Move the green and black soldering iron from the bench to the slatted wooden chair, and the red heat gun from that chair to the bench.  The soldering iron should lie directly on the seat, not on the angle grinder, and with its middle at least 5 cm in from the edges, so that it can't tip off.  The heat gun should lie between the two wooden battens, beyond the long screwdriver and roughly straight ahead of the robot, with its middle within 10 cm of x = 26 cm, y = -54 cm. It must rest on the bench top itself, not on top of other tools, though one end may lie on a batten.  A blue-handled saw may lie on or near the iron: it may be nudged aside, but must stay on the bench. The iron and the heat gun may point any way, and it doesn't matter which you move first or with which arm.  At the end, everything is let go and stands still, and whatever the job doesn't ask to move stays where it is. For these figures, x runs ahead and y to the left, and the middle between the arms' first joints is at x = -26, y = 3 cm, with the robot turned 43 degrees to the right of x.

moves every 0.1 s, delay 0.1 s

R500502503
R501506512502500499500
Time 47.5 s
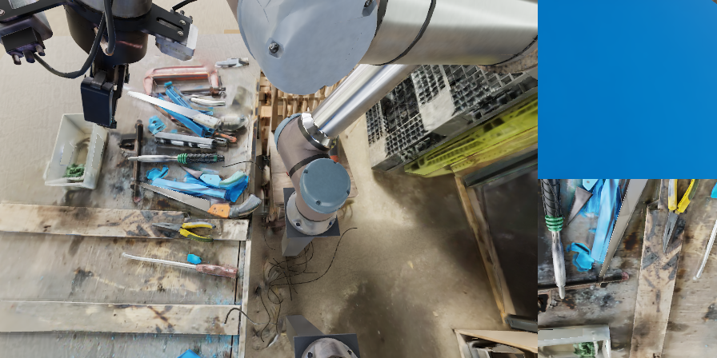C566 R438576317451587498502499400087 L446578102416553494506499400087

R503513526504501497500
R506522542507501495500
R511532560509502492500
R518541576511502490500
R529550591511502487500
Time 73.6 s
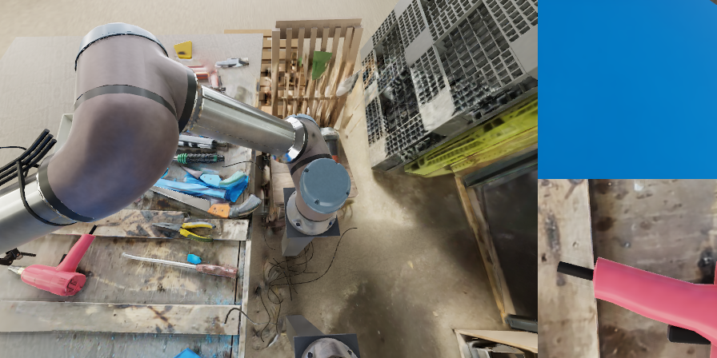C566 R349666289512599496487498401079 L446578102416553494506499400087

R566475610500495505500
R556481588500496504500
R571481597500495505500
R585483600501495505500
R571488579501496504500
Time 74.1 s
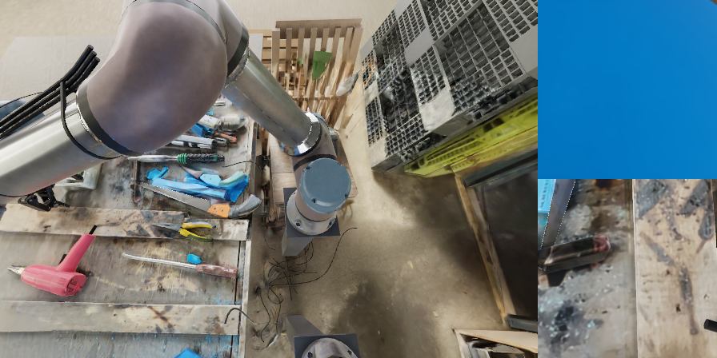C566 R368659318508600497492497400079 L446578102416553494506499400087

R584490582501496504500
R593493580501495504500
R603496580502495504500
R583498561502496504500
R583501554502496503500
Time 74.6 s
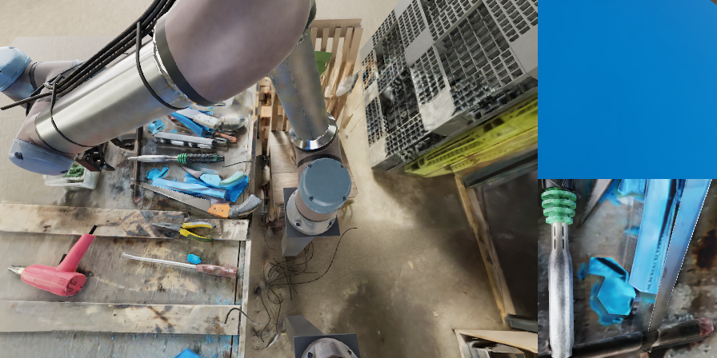C566 R395656343503600498497498400079 L446578102416553494506499400087

R577503545502497503500
R570504538502497502500
R557504529501498502500
R539503519
R523503511
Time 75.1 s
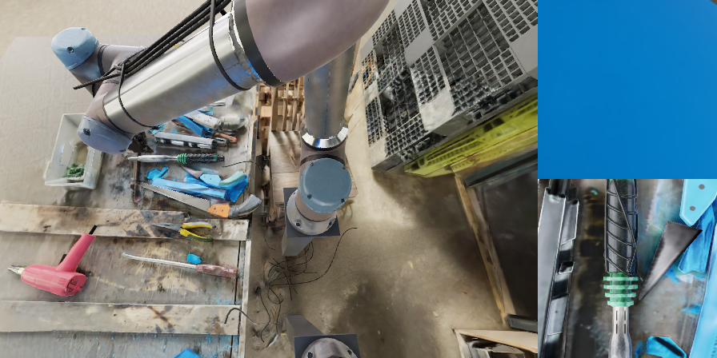C566 R413656353501600500500500400079 L446578102416553494506499400087

R512502506
R506502503
R503501501
R502501501
hold
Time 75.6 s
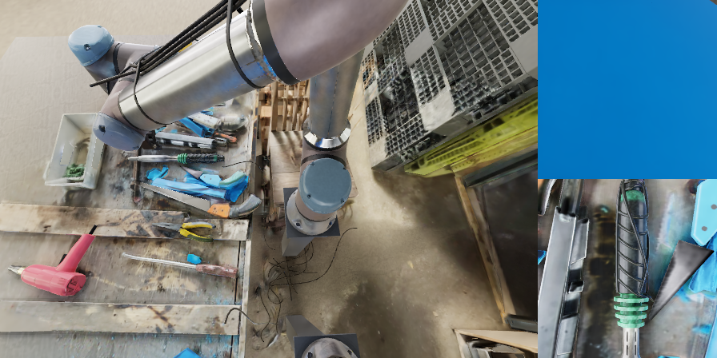C566 R418656356500600500500500400079 L446578102416553494506499400087

hold
hold
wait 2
R499506500500500500460
R498512500500500500460
R497518500500499500460
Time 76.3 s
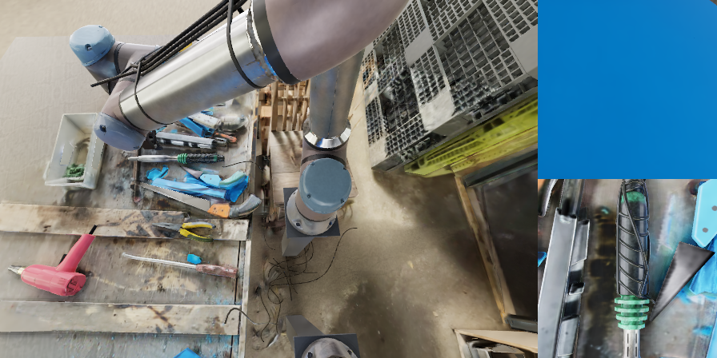C566 R418657356500600500500500400079 L446578102416553494506499400087

R497522501
R497524501500499500469
R497525501500499500484
R498526501
R498524501
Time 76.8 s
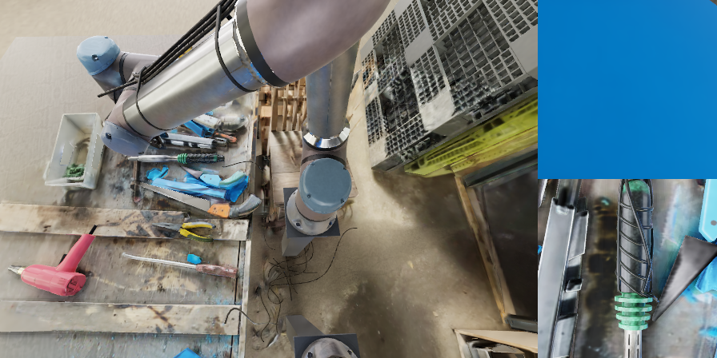C566 R417663356500600500501500400039 L446578102416553494506499400087

R498524501
R498524501
R498524501
R499525501
R499526501
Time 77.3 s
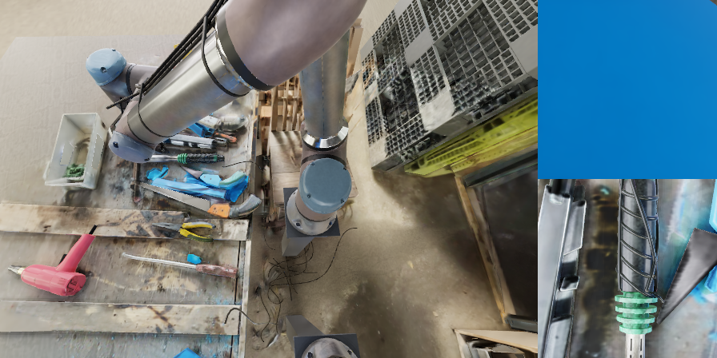C566 R416670356499600500501500400038 L446578102416553494506499400087

R499526501
R499526501
R499524501
R499524501
R499524500
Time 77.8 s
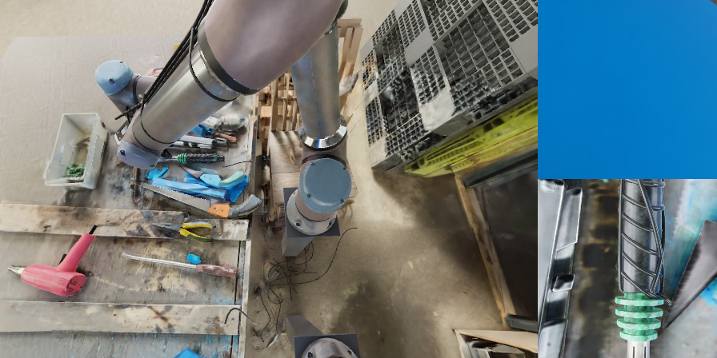C566 R416678357499600500501500400038 L446578102416553494506499400087

R500525500
R500525500
R500524500
R500523500
R500522500
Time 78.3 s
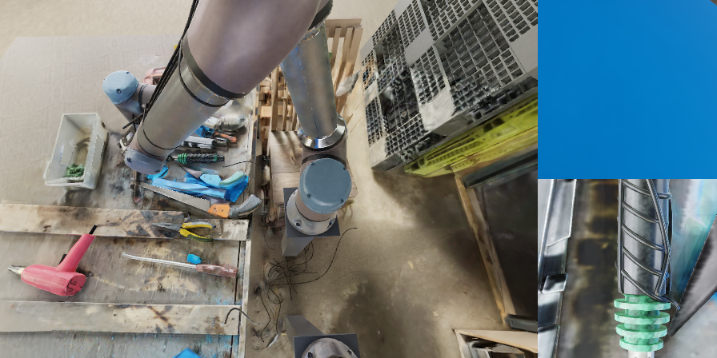C566 R416684357499600500501500400038 L446578102416553494506499400087

R500519500
R501517500
R501513500
R501511500
R501507500
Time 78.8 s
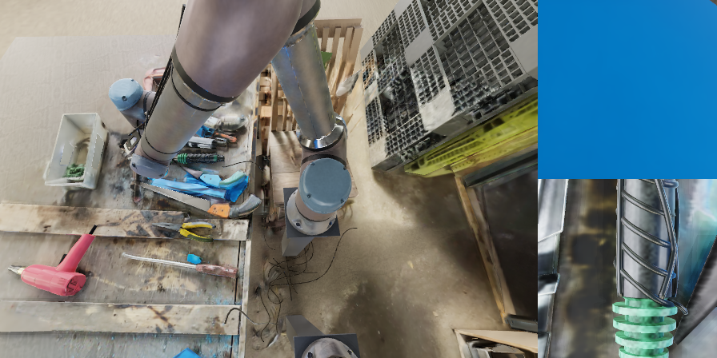C566 R416689357499600500501500400038 L446578102416553494506499400087

R500505500
R500503500500499499462
R500502500500499499462
R500502500500499499462
hold
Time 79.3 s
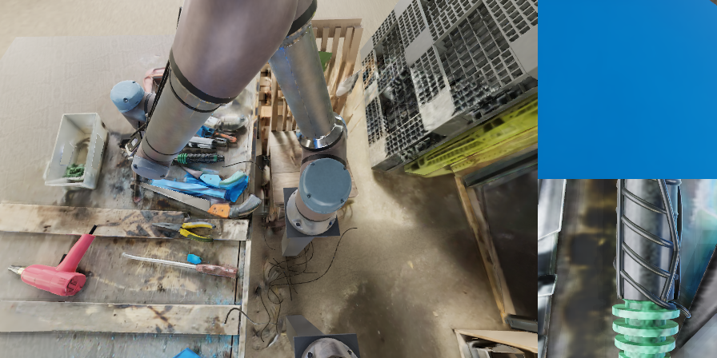C566 R416690357500600500502500400033 L446578102416553494506499400087

R500501500500500500472
R500501500500500500480
R501501500500500500480
R501501500500500500480
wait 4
R501495500
R501489500
R501483500
R500477500
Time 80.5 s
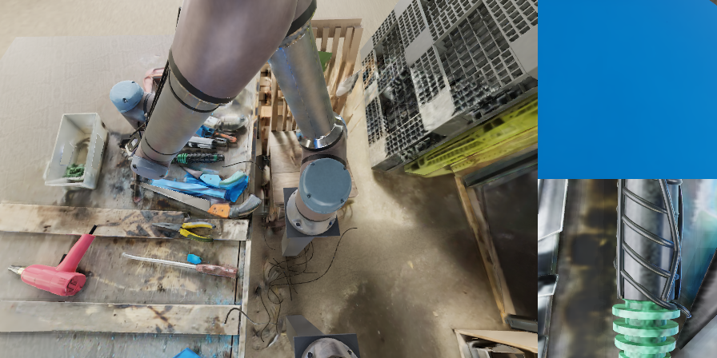C566 R416690357501600500502500400021 L446578102416553494506499400087

R498474500
R499476500
R499476500
R499476500
R499474500
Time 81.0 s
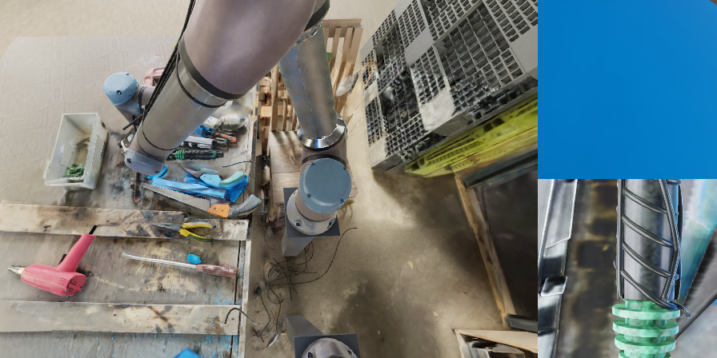C566 R416683357501600500502500400021 L446578102416553494506499400087

R499473500
R499473500
R499476500
R499482500
R499488500
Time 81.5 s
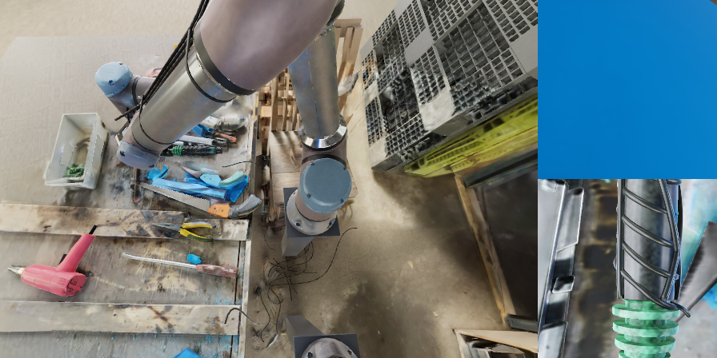C566 R416676357501600500502500400021 L446578102416553494506499400087

R499492500
R499495500
R499496500
R499498500
hold
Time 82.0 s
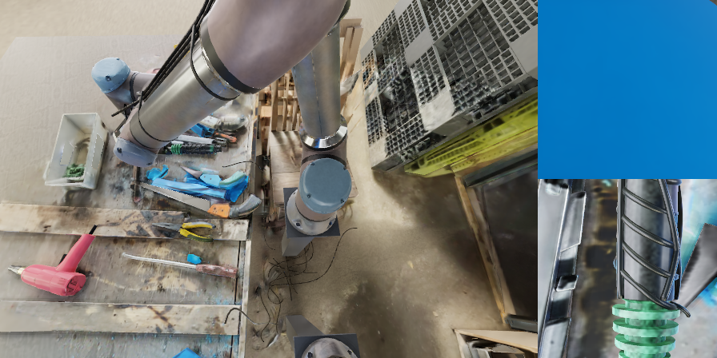C566 R416674357500600500502500400021 L446578102416553494506499400087

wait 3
R504500505500502500490
R518497519500506500490
R539493540500512500490
R567489562500519500490
R596485579500527500490
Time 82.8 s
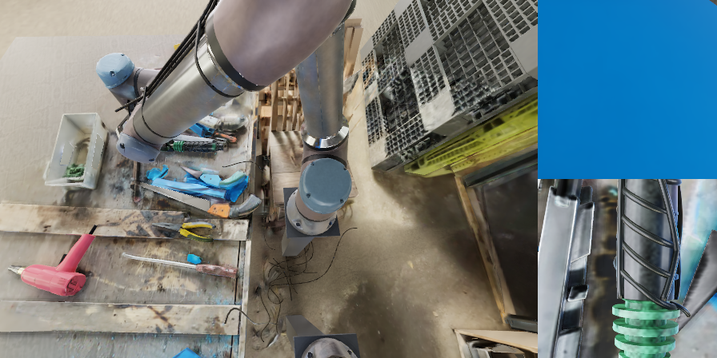C566 R421673363500600500496500400021 L446578102416553494506499400087

R584488566500523499490
R606486570500528499490
R628486569500533499490
R607489553500527500490
R629489550500532500490
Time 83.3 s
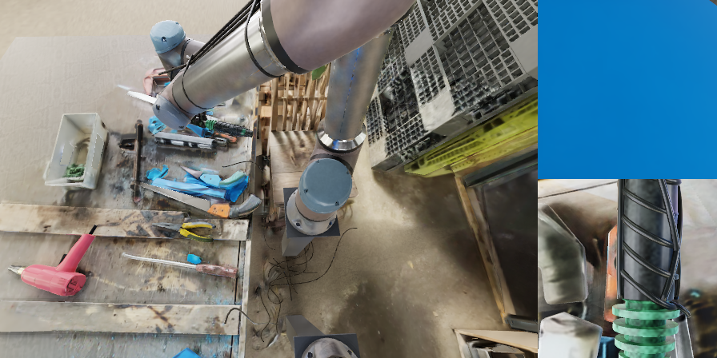C566 R452669385500600500467500406021 L446578102416553494506499400087

R597493533500524500490
R620493529500529500490
R638494520500534500490
R614496513500528500490
R626497503499531500490
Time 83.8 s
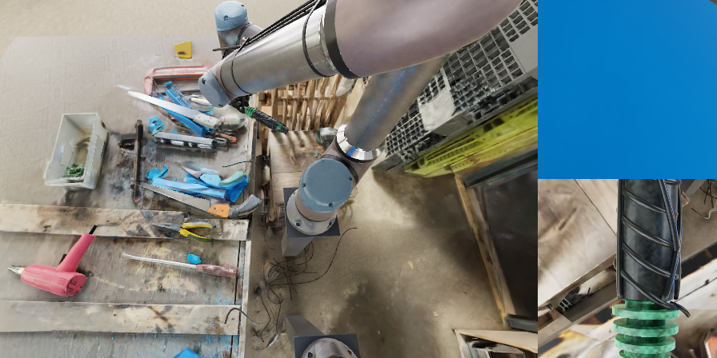C566 R488666395500600501440500420021 L446578102416553494506499400087

R628500491499532499490
R601500489499526499490
R601502481499527499490
R593503475500525500490
R584504473500524500490
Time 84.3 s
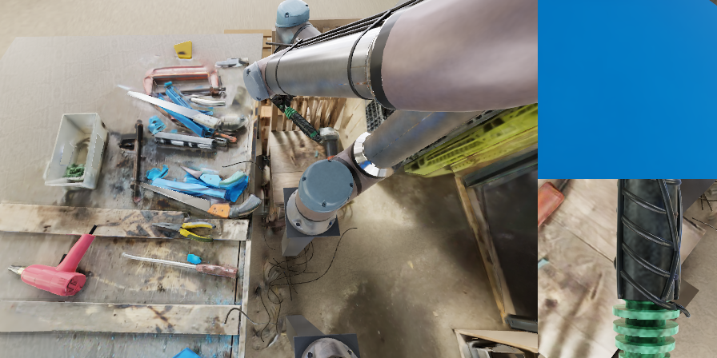C566 R520666392500600500419500441021 L446578102416553494506499400087

R566504475500519500490
R545503482500513500490
R526502488499508500490
R514502493499504500490
R507501496
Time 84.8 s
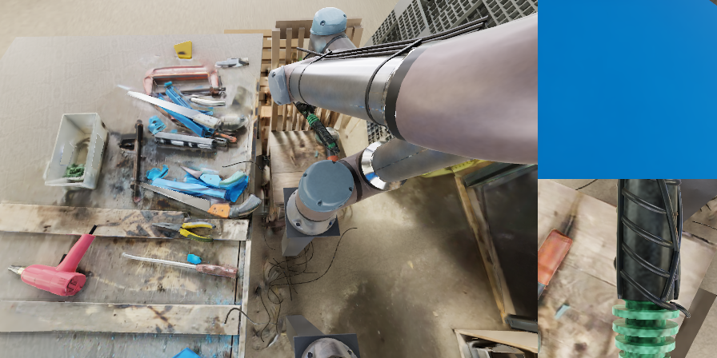C566 R536666387500600500411500454021 L446578102416553494506499400087

R503501497
R502501498
R501501498
hold
hold
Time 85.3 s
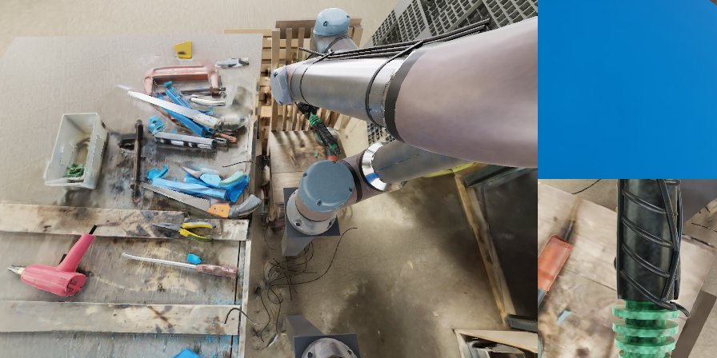C566 R537666386500600500411500455021 L446578102416553494506499400087

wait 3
R499501502
R498506506
R496514513
R494524521
R493534528
R492546535
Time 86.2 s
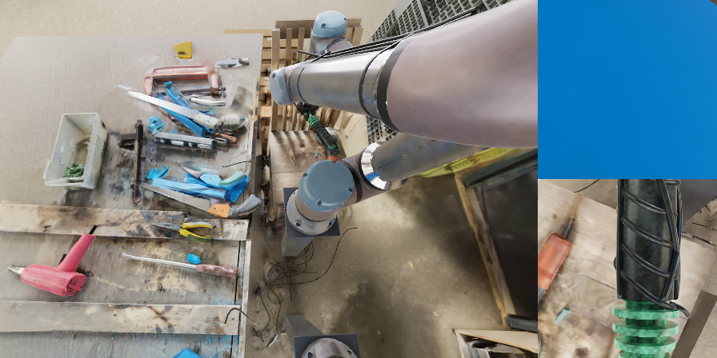C566 R536670389500600499411500455021 L446578102416553494506499400087

R492558538
R493570540
R495581538
R497592534
R500600528
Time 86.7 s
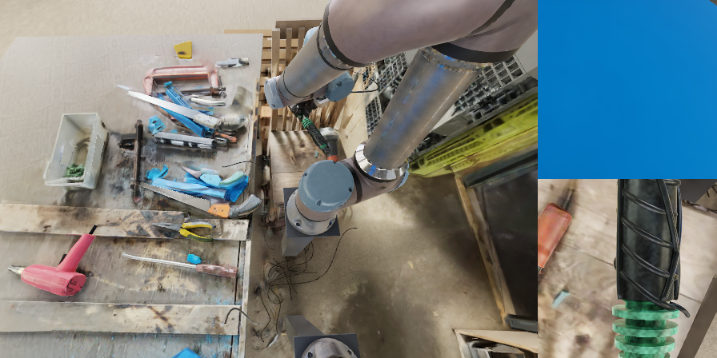C566 R534690401500600499411500455021 L446578102416553494506499400087

R504607520
R507611510
R511612500
R514611490
R516606482
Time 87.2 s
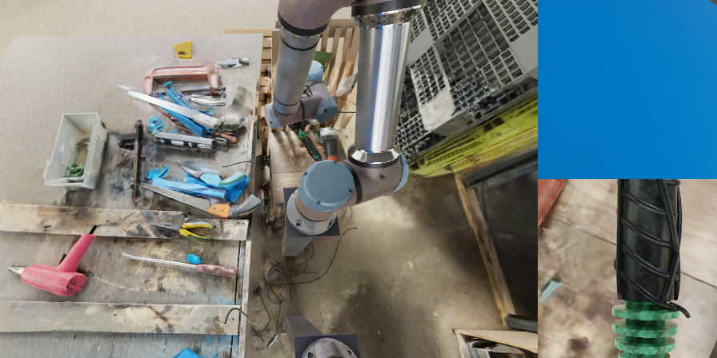C566 R535722405500600500411500455021 L446578102416553494506499400087

R518599475
R519589470
R518578467
R517566467
R514552471
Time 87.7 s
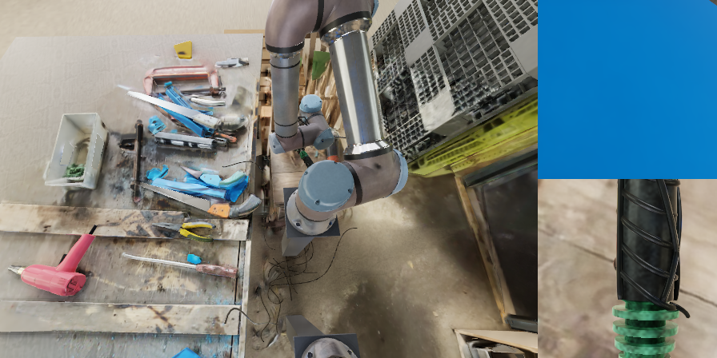C566 R540750397500600500411500455021 L446578102416553494506499400087

R511538478
R507524485
R505514491
R503507496
R502504498
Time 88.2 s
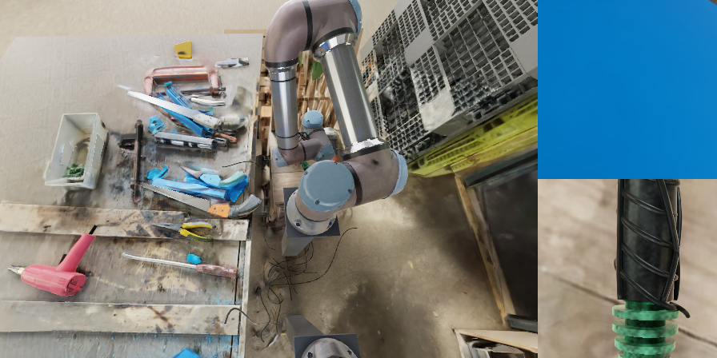C566 R543758392500600500411500455021 L446578102416553494506499400087

R501502499
hold
hold
R500506500
R500512501
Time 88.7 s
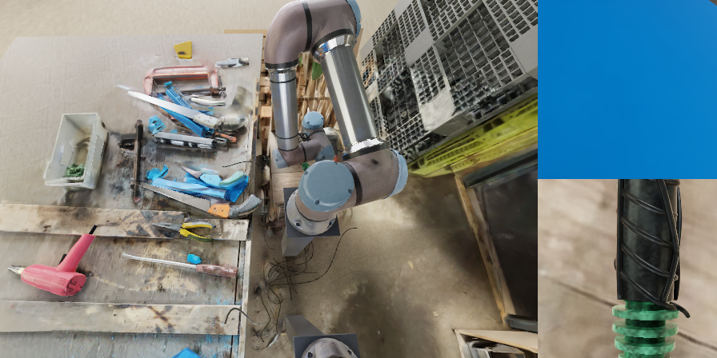C566 R543759391500600500411500455021 L446578102416553494506499400087

R500518501
R500518500
R500519500
R500518500
R500516500
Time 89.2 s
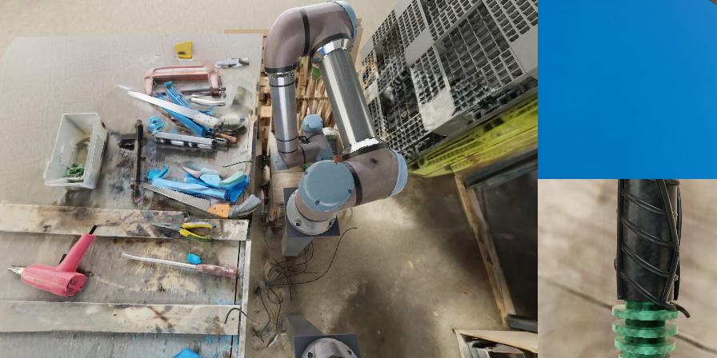C566 R543764391500600500411500455021 L446578102416553494506499400087

R500515500
R500511500
R500509500
R500506500
R500503500
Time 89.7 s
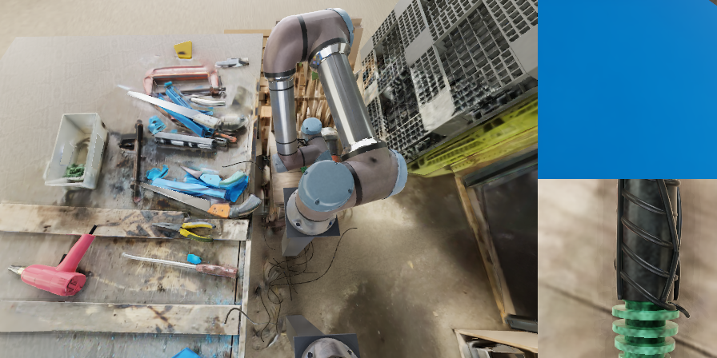C566 R543768391500600500411500455021 L446578102416553494506499400087

R500502500500500500529
R499501501500500500528
R499500501500500500529
R499500501500500500529
R500500500500500500526
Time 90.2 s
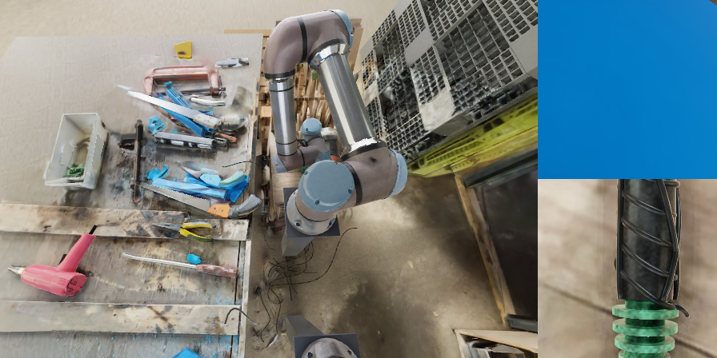C566 R543769392500600500411500455040 L446578102416553494506499400087

R500500500500500500509
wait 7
R500493500
R500487500
R500482500
R500478500
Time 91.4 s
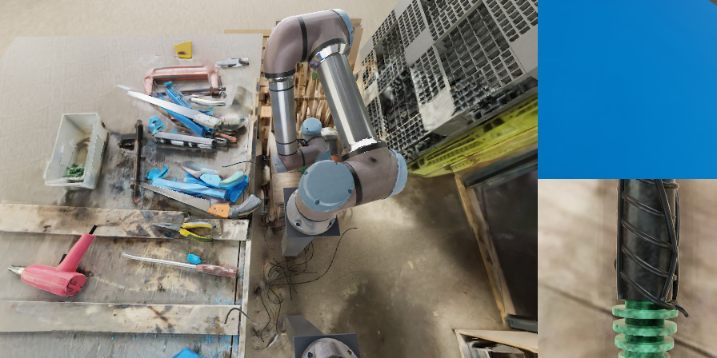C566 R543767391500600500411500455049 L446578102416553494506499400087

R500476500
R500475500
R500478500
R500484501
R499490501
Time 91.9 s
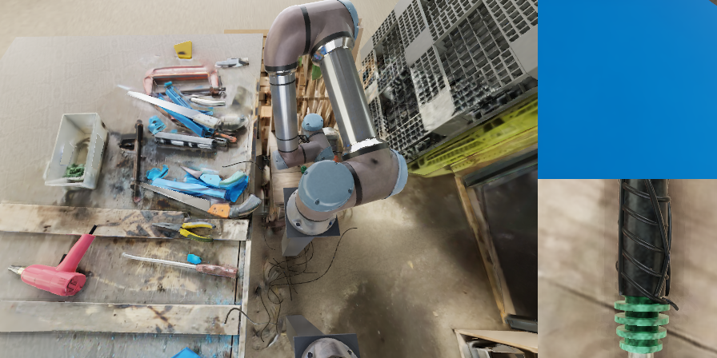C566 R543760391500600500411500455049 L446578102416553494506499400087

R499494501
R500497501
hold
hold
hold
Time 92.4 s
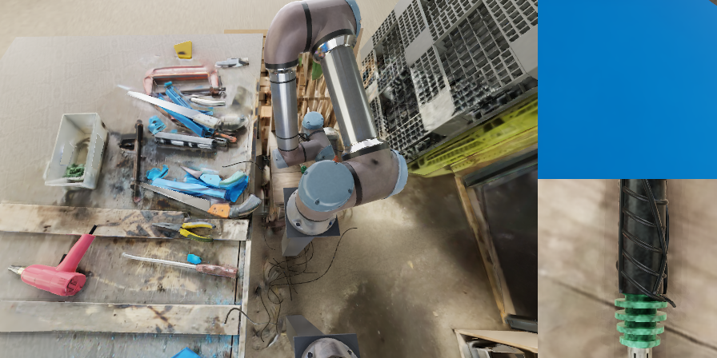C566 R543759391500600500411500455049 L446578102416553494506499400087

R500492501
R500472503
R500446502
R502421499
R504407492
R506407486
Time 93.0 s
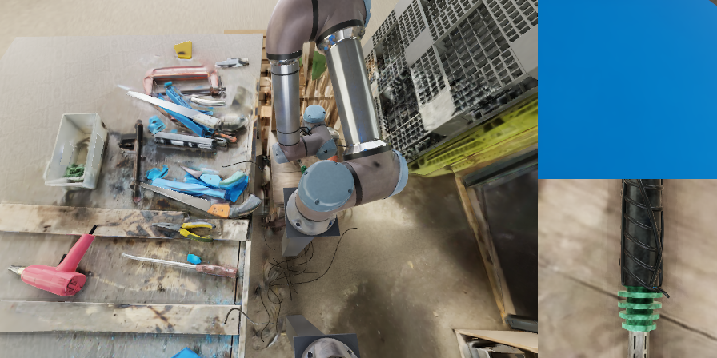C566 R543745392500600500411500455049 L446578102416553494506499400087

R507424484
R506448486
R504470490
R502485494
R501493497
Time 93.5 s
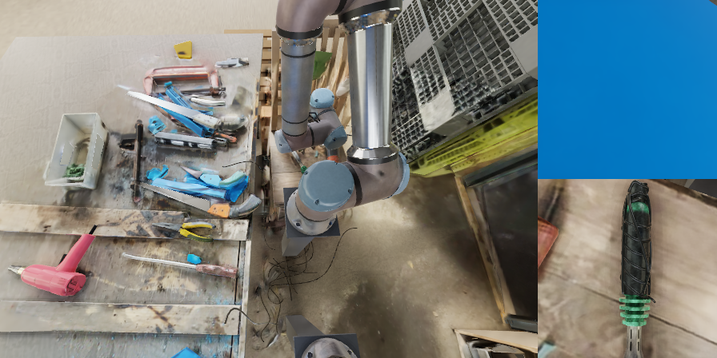C566 R544727388500600500411500455049 L446578102416553494506499400087

R501497499
hold
hold
hold
hold
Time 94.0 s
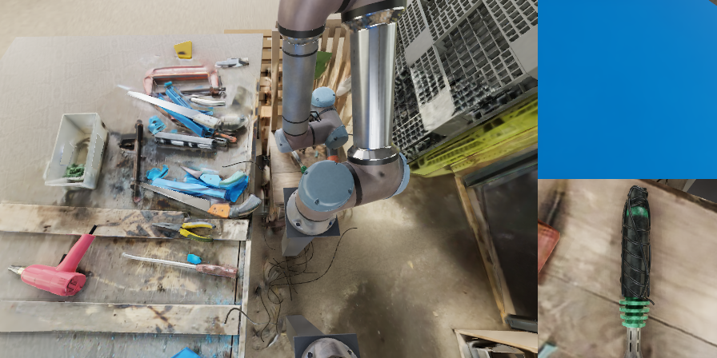C566 R545726388500600500411500455049 L446578102416553494506499400087

hold
hold
hold
hold
hold
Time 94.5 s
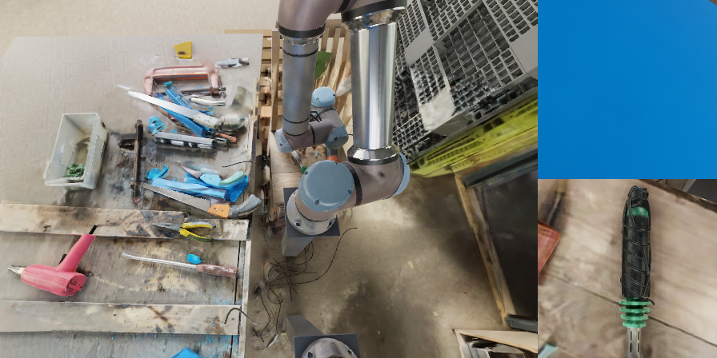C566 R545726388500600500411500455049 L446578102416553494506499400087

hold
hold
hold
hold
hold
